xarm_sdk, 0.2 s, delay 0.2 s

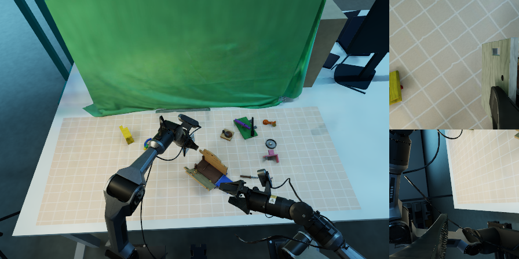R 147 -67 267, 39 84 -37, -12 -35 -93, 99. L 418 74 139, 31 -20 -93, -57 -82 -2, 6. Camera -112 33 1027, 56 0 -83, -2 -100 -2
right.set_servo_cartesian([146.8, -67.0, 267.1, -111.5, -2.3, -24.1])
right.set_gripper_position(844)
left.set_servo_cartesian([417.6, 73.5, 139.4, -178.7, -21.7, -35.4])
left.set_gripper_position(49)

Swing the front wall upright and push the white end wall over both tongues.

right.set_servo_cartesian([150.8, -60.4, 240.1, -112.2, -20.1, -20.9])
right.set_gripper_position(850)
left.set_servo_cartesian([407.7, 63.9, 89.6, -180.2, -16.2, -42.1])
left.set_gripper_position(0)
